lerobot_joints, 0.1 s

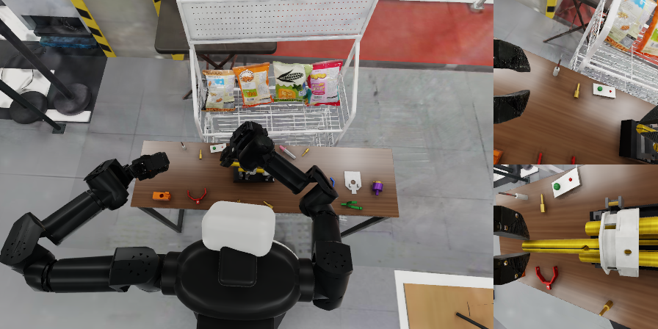R joints -56 -8 56 -87 -169 -60 -80, 441 107 162, -16 51 -84, -99 -10 13, 18. L joints -84 95 -96 -134 37 41 -19, 425 336 188, 52 -21 -83, -83 -37 -42, 25. Camera 4 -26 1327, 35 2 -94, 5 -100 -1
{"right_j1.pos": -55.7, "right_j2.pos": -7.6, "right_j3.pos": 55.8, "right_j4.pos": -87.4, "right_j5.pos": -169.1, "right_j6.pos": -59.9, "right_j7.pos": -79.8, "right_grip.pos": 18, "left_j1.pos": -83.8, "left_j2.pos": 95.0, "left_j3.pos": -96.0, "left_j4.pos": -134.1, "left_j5.pos": 37.0, "left_j6.pos": 41.4, "left_j7.pos": -19.2, "left_grip.pos": 25}

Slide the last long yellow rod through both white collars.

{"right_j1.pos": -55.3, "right_j2.pos": -8.8, "right_j3.pos": 55.6, "right_j4.pos": -88.5, "right_j5.pos": -169.1, "right_j6.pos": -59.6, "right_j7.pos": -80.0, "right_grip.pos": 0, "left_j1.pos": -83.8, "left_j2.pos": 95.0, "left_j3.pos": -96.0, "left_j4.pos": -134.1, "left_j5.pos": 37.0, "left_j6.pos": 41.4, "left_j7.pos": -19.2, "left_grip.pos": 26}
